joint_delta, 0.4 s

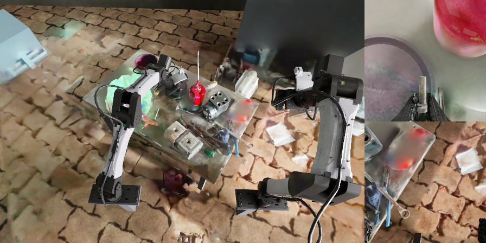R joints -12 77 99 -84 -6 -12, 275 -349 305, 48 0 -88, 1 -100 0, 94. L joints -19 144 129 -47 20 43, 545 67 53, 30 -47 -83, -90 -42 -9, 11. Camera -172 25 876, 53 1 -85, 3 -100 1

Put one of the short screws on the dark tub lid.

L518566597602498411489
